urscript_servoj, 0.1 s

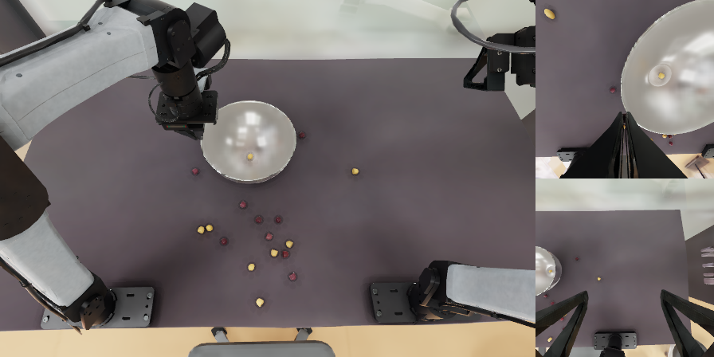R joints -14 78 99 -84 -6 -12, 279 -357 311, 47 0 -88, 0 -100 0, 98. L joints -31 107 95 -76 -1 -31, 310 127 140, 5 0 -100, -1 -100 0, 7. Camera -33 -2 617, 45 -2 -89, -2 -100 1
servoj([-0.2361, 1.3595, 1.7306, -1.4653, -0.1106, -0.2026]) # right
rq_move(0) # right
servoj([-0.5414, 1.8733, 1.6624, -1.3214, -0.0201, -0.5355]) # left
rq_move(238) # left

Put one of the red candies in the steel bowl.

servoj([-0.6119, 1.9710, 1.7769, -1.3329, -0.0425, -0.6296]) # left
